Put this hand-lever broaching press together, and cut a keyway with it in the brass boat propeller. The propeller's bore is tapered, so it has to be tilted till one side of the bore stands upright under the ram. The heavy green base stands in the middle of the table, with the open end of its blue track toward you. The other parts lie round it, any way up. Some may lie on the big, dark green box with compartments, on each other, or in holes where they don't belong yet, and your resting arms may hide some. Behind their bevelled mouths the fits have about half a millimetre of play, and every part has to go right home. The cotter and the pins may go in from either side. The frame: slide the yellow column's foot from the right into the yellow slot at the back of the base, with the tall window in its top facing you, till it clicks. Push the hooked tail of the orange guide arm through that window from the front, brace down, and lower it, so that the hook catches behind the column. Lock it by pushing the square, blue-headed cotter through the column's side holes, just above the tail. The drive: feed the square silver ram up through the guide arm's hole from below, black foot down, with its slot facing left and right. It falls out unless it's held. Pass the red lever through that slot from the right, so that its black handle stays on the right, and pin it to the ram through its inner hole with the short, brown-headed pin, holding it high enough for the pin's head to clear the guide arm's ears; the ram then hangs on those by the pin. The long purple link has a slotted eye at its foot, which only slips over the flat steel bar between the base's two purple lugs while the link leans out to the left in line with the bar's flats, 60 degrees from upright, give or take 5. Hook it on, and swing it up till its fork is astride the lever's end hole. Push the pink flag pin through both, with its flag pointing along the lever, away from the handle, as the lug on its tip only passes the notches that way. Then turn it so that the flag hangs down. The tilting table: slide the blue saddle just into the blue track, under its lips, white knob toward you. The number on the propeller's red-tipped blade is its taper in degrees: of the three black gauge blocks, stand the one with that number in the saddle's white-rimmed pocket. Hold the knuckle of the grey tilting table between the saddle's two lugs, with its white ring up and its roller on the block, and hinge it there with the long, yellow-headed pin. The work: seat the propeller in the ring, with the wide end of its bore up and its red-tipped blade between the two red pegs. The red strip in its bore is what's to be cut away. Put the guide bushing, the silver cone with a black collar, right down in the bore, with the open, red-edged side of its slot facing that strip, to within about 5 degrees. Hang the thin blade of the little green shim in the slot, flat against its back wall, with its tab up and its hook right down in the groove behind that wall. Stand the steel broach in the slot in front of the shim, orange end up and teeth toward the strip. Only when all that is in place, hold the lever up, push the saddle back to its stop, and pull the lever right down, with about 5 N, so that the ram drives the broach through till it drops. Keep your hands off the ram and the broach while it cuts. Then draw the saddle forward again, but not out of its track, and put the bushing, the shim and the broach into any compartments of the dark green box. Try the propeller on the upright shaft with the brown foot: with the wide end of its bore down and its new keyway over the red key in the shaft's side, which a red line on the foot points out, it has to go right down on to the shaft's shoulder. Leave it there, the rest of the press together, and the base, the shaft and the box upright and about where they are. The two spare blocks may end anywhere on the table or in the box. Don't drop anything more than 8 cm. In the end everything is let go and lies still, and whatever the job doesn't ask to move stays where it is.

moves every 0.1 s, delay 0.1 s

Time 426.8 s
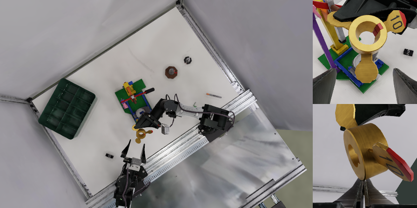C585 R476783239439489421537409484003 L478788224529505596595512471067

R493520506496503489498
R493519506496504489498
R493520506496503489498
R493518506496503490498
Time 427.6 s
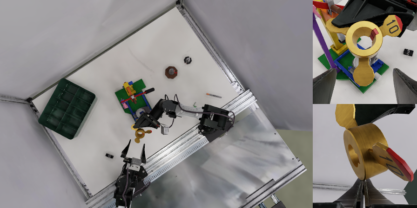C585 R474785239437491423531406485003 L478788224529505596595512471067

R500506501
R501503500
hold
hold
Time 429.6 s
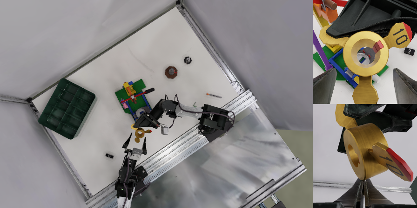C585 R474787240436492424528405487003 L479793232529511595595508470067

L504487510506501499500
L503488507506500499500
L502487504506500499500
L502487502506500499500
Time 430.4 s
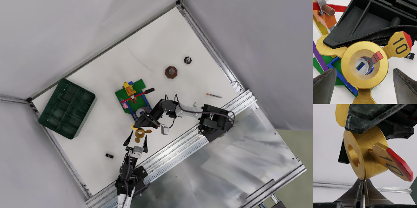C585 R474787240436492423528405487003 L480792235530510595595509469067

L500492501503500500500
L500495500
L500498500
L499498500
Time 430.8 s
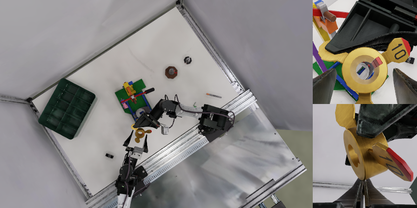C585 R474787240436492423528405487003 L480790235530507595595509469067

hold
hold
hold
L500498499
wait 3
L500502500
hold
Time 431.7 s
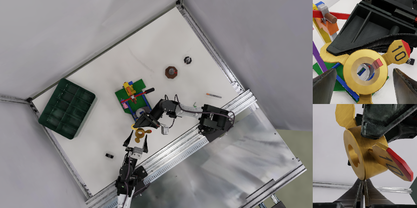C585 R474787240436492423528405487003 L480790235530506595595509469067

hold
L500501500500500500460
L500501500500500500460
L500502500500500500460
L499502500500500500460
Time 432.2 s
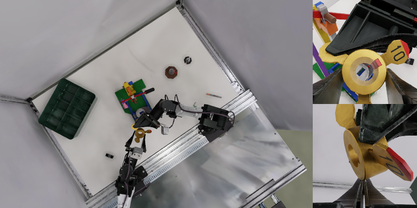C585 R474787240436492424528405487002 L481790235531506595595509469048

L499502500500500500460
L500502500500500500460
L501502500
L500502500
L500502500
L500502500
L501502500
L500502500
L500502501
L500502501
L501502500
L500501500
R500500500500500500514
R500499500500500500514 L500502501
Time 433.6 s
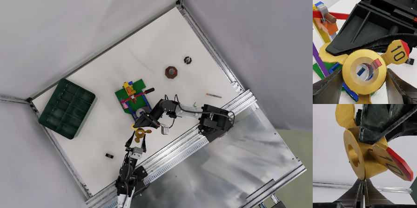C585 R474787240436492423528405487003 L480790235531506595595509469048

R500499500500500500513
L500496500
L499495500
L499495500
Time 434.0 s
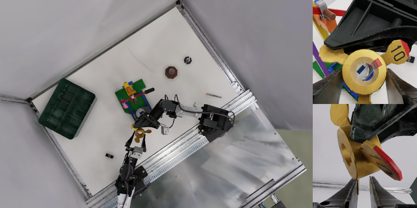C585 R474787240436492423528405487016 L480791235530508595595509469048

L501496500
R502498502 L501496500
R503496504500499501500 L501496500
R507497510 L500496500
R511498514 L499496500
R515499517 L499496500
R516501520501501501500 L499497501
R516502518 L499498501
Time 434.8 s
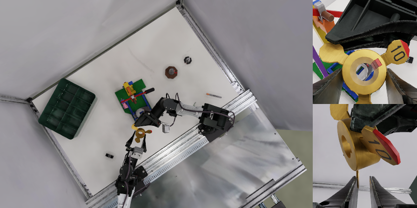C585 R476787242437492423529405487016 L481791235532507595594509468048

R513502510 L499498501
R512502507 L499496500
R511504505 L499494500
R511506507499499497500 L500492500
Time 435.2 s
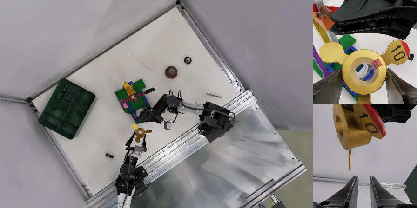C585 R478787246436491424532406485016 L481793235531510595594509468048

R511507508498499496500 L501492500
R511508509498500496500 L500493500
R510508507498500496500 L500493500
R508508505498500496500 L500493500
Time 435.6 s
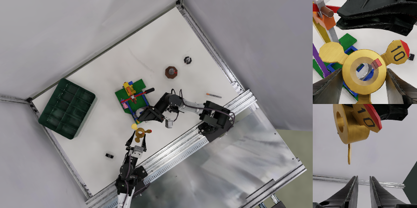C585 R480787248436491424532406485016 L481793235531509595594509468048

R506507503498499496500 L501493500
R505506502498499496500 L501494500
R504507502498499495500 L501495500
R503507502498500495500 L500495500
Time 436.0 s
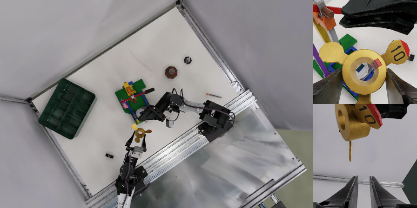C585 R481787249436491424532407485016 L481792235531509595594509468048

R503508503498500495500 L500495501
R502507502498500495500 L500495501
R501505502498500496500 L501496501
R500503501
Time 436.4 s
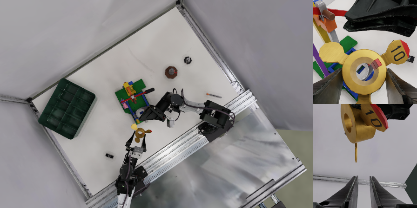C585 R482788249436491423530406485016 L481791235531508595594509469048

hold
L500502500
L500503500
L500503500
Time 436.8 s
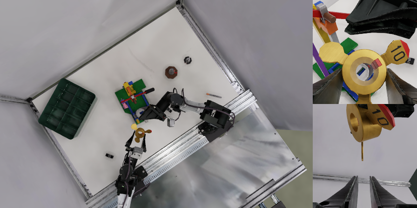C585 R482789250436492424528405487016 L481790235531507595595509469048

L500503500
L500503500
L500503500
L500503500
L500503500
L500502500
L500502500
L500502500
L500502500
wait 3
R500504506496502494500
R500509512492504488500
R500513518488506482500
R500517522485507478500
R500520525483509476500
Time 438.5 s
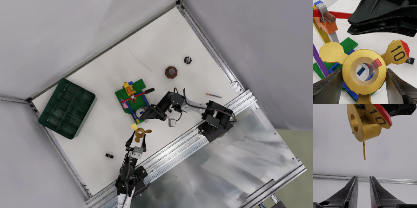C585 R483789251434493425520402491016 L481790235531507595595509469048

R500524524482509475500
R501526523482509475500
R502526523482509475500
R505527521481509475500
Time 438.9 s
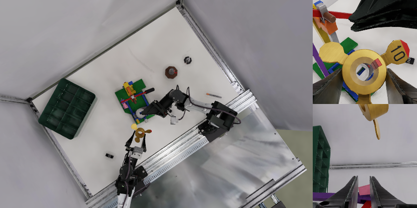C585 R484793257428497431500400504016 L481790235531507595595509469048

R507528520481510475500
R509529519480510475500
R510529518480510475500
R511529517480510476500
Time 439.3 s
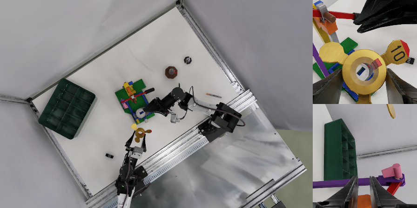C585 R486798261423502437480404521016 L481790235531507595595509469048

R512530516480509476500
R514530514480509476500
R516530513480509477500
R517530510480509477500 L497510512494497497490
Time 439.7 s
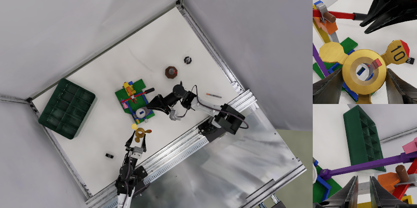C585 R489803266418508443464415539016 L481790235531507595595509469048

R518529509480509478500 L495518525489494495490
R514523506484507483500 L495517526489493494490
R515522505485507484500 L492518531489491493490
R515522504485507484500 L491509531492490492490
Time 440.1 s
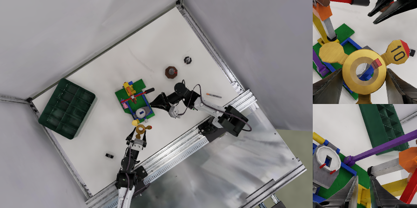C585 R492809269415515449455429554016 L481800241528521594596503471048

R514519504486506486500 L491497529497491492490
R515519503486506486500 L491500533497490492490
R516520503486506485500 L491505533496489492490
R516519502486506486500 L492506532496490493490
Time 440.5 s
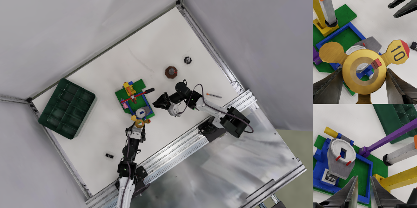C585 R496813270415519452450442565016 L479809248522532592598494479048

R512514501489505490500 L492510532496489493490
R508510500493503493500 L491510529497490494490
R504507500495501496500 L492508527499490494490
R502504501497500498500 L494506523501492495490
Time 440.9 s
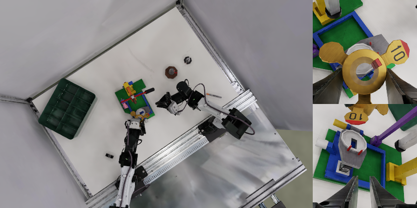C585 R499816271414523454449453572016 L477819255515542589599487489048

R501502501 L496502520503494496490
R501502501 L498498517504495497490
L499496515505496497490
L499497512505497498490
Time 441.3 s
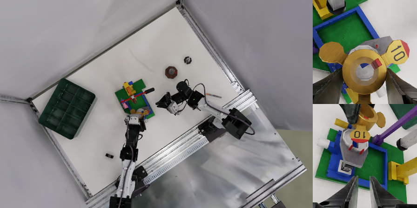C585 R499816271414523454449454572016 L477825259512545588599484495048

L500497509505498499490
R500501498 L500499507504499499490
R500501498 L500502504503499499490
L500506503
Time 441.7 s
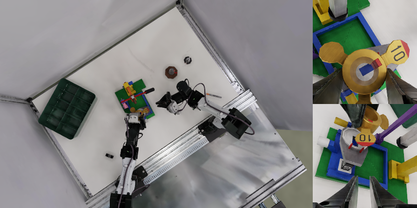C585 R499817271414523454449455573016 L476825261511543590599483496048

L501509501
L501507500
L500503500
hold
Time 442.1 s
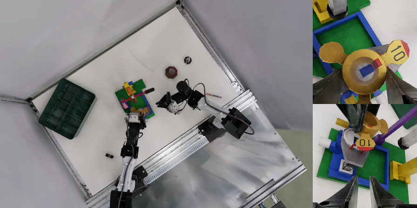C585 R499817271414523454448455573016 L476827262511543590598483496048

hold
hold
hold
hold
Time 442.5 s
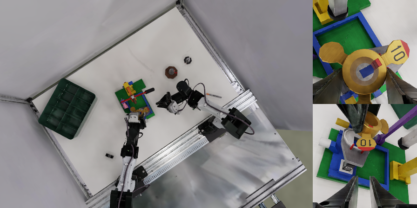C585 R499817271415523454448455573016 L476827262511542590598483496048

hold
hold
hold
hold
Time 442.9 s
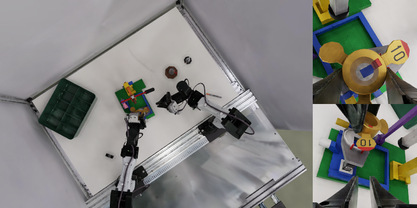C585 R499817271415523454448455573016 L476827262510541590598483497048

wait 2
L500503500
L500506500
L501507501
L501509501
L501510502501500500490
L501510502
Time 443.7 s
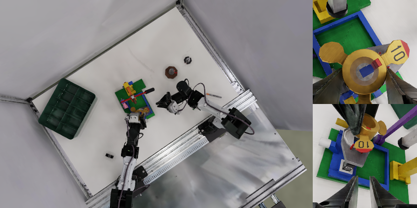C585 R499817271415523454448455573016 L477829262511541591598483496048

L501510502
L501509503
L501506503
L501504503
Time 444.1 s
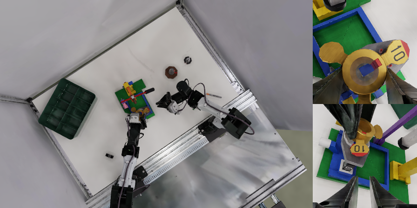C585 R499817271415523454448455573016 L477832262511541591598483496048

L500502502
L500501502
L500502501
L500502501
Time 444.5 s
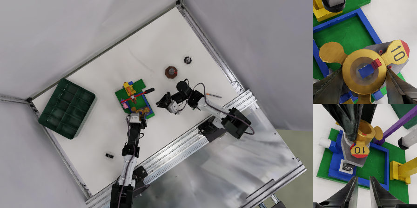C585 R499817271415523454448455573016 L477832262511540591598483496048

L500503500
L500502500
hold
hold
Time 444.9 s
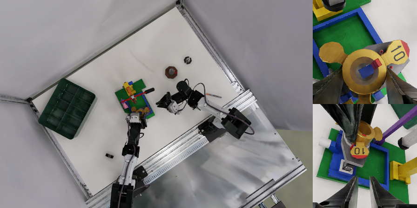C585 R499817271415523454448455573016 L477833263510540591598483496048

hold
L500502500
L501504500
L501506500
L501507500
L501507501
L501507501
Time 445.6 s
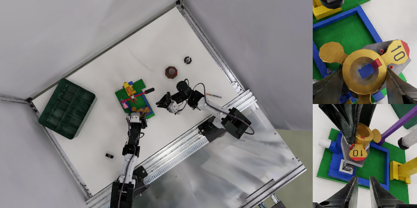C585 R499817271415523454448455573016 L477834263510540591598483496048

L502510500
L502513498
L500500500500500500490
L500500500500500500490
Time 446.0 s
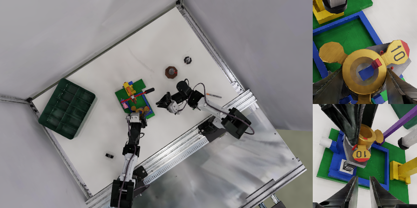C585 R499817271415523454448455573016 L477834264509537592599483497048

hold
hold
L501501499499501500530
L501501499499501500530
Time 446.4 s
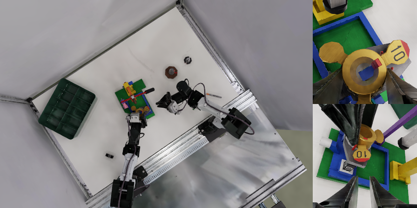C585 R499817271414523454448455573016 L477834264509537593599483497048

L501501499499501500528
L508502498498504499500
L511502498498505498500
L510502498498505498500
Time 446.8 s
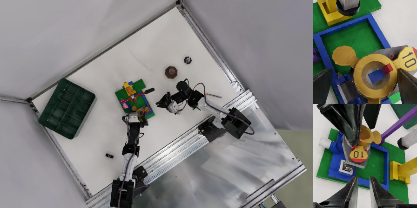C585 R499817271414523454448455573016 L474833265504536593599485501076

L510502498498505498500
L510502498499504498500
L509502498499504499500
L509502498499504499500
L509502498499504498500
L509502498499504498500
L509502498499504499500
L509502498498504499500
L509502498498504498500
L510503495498505499500
L510504493497506499500
L511501488497506499500
L512497483497507499500
L509492478497506499500
L506488475498505499500
R506500500497506495521 L493492472496500500500
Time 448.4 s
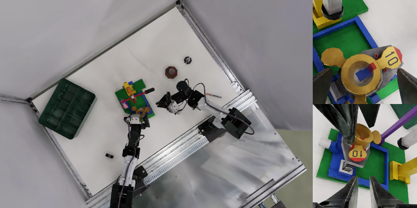C585 R499817271414523454448455573016 L479827263513532594598482493076

R512499500494511491521 L482501471492495502500
R519499500491516487537 L481513476489493503500
R524501499489519486522 L482523481488493503500
R525509501486521484534 L482530486488493504500
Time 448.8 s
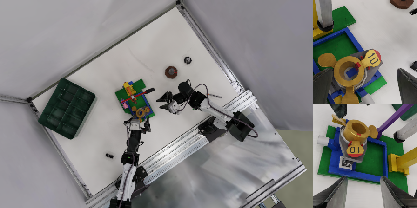C585 R501814272412526461454459578049 L481818258517527595597481488076

R525518503483522482519 L481530489488493504500
R521524508481522481514 L482528490490493504500
R518525512480523481500 L482527491490493504500
R513523518481523482500 L484524492491493503500
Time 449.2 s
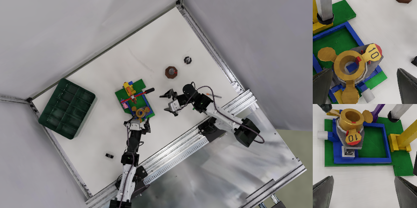C585 R506814274409534475465473590075 L480820256517531594597481489076

R509517523482523484500 L486517494494494503500
R506511528484523486500 L490510497496496502500
R505509530484524487500 L495505499
R506509528485524488500 L498500501
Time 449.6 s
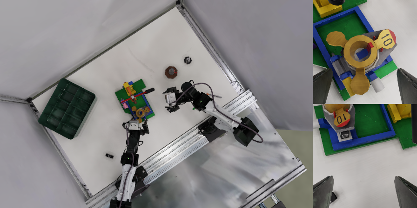C585 R508818281411545487482492598075 L477825254511537592598482495076

R506509527485524489500 L500498502
R507509527485524489500 L501497502
R507509528485524489500 L501497502
R508508528486525490500 L501497502
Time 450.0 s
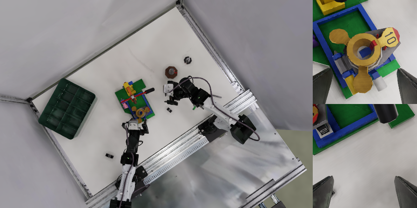C585 R509821289416554499504507600075 L476826254510538592598482496076

R509508527486525490500 L501497502
R510508526487526491500 L501497502
R510508527487526491500 L501496502
R511508527488526491500 L501496502
